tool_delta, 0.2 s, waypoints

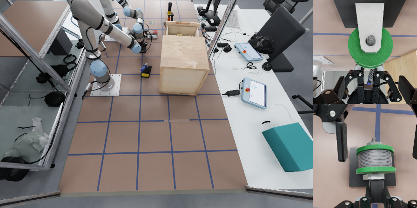R -140 927 1169, 0 93 38, 99 -4 10, 21. L -144 880 1214, 8 47 -88, 100 0 9, 80. Camera 996, 1 88 48, 100 -2 0

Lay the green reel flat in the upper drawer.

R500500500500500500480 L537499520499500498501
